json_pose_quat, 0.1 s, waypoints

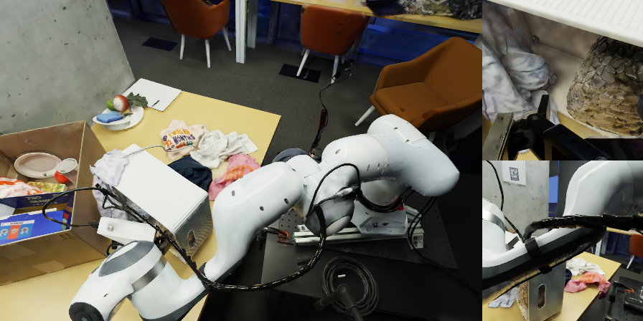R 682 283 216, 17 -73 -66, -98 -11 -13, 89. Camera 344 528 980, 13 -59 -79, -98 -22 0
{"arm": {"position": [0.682, 0.283, 0.216], "rotation": [0.225, 0.662, -0.627, 0.343], "gripper": 0.089}}

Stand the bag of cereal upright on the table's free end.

{"arm": {"position": [0.670, 0.244, 0.214], "rotation": [0.253, 0.597, -0.690, 0.321]}}
